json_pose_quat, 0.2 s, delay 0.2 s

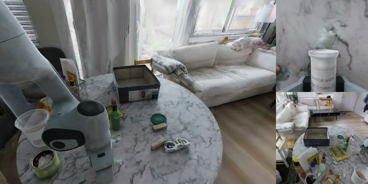R 395 -244 30, 1 1 -100, -51 -86 -1, 28. Camera 216 -516 568, 69 46 -56, 57 -82 3
{"arm": {"position": [0.395, -0.244, 0.030], "rotation": [0.004, -0.964, 0.267, -0.004], "gripper": 0.028}}

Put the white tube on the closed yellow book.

{"arm": {"position": [0.437, -0.181, 0.048], "rotation": [0.002, -0.962, 0.273, 0.003], "gripper": 0.023}}
